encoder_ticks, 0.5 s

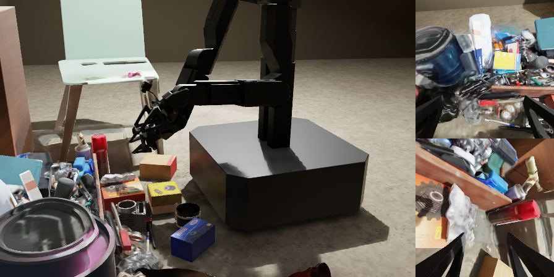R joints -28 -14 9 -2 21 -45 0, 572 -142 238, 73 -41 -54, 4 -77 64, 52. L joints 6 -10 1 88 1 -1 -36, 607 281 464, 84 10 -53, 1 -99 -16, 99. Torso joints 223. Base. Camera 836 1656 926, -29 -89 -34, -95 31 0
1725,1890,2154,2029,2290,1541,2043,52,2112,1939,2058,3049,2054,2038,1639,99,223,0,0,2048

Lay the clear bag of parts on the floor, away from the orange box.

1724,1889,2157,2031,2290,1535,2046,51,2112,1936,2058,3077,2057,2038,1612,99,231,0,0,2048
